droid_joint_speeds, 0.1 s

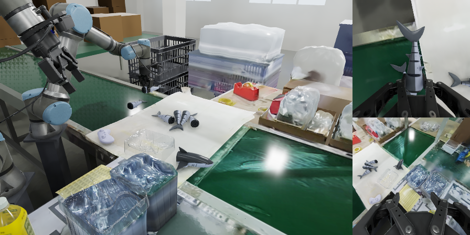R joints -73 -54 -111 -79 84 14, 369 -260 438, 48 1 -88, 2 -100 0, 88. L joints -41 -116 -96 -57 91 11, 506 586 90, 2 2 -100, 61 -79 0, 46. Camera 600 -915 681, 6 88 -47, 100 -7 0

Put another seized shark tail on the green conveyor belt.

[0.00, 0.00, 0.00, 0.00, 0.00, 0.00, 0.00, 0.55, 0.24, -0.74, 0.51, -0.03, -0.53, 0.89]
